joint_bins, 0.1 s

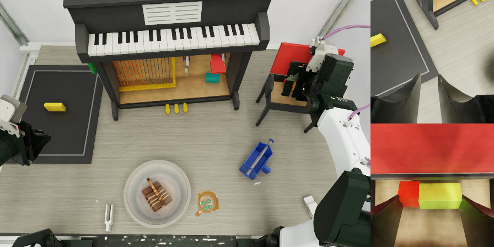R joints -13 94 70 -10 -3 -3, 458 -400 165, 81 -12 -58, -15 -99 0, 75. L joints 16 49 55 -42 34 23, 258 289 247, 79 -36 -50, -41 -91 0, 26. Camera 12 -44 826, 43 -2 -90, 0 -100 2

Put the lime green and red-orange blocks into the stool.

128 128 128 128 128 128 163 128 128 128 128 128 128 76
